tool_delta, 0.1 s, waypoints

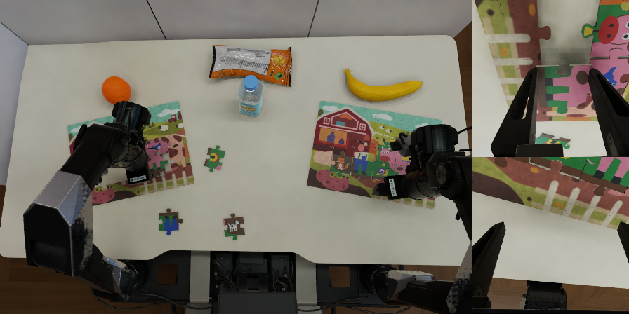R 330 781 72, -1 100 0, 99 1 10, 97. L -267 812 138, 0 100 -1, -22 0 98, 44. Camera 849, -5 98 19, 100 5 0

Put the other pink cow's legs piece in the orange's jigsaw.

R500500500499500500501 L492502502501500500494
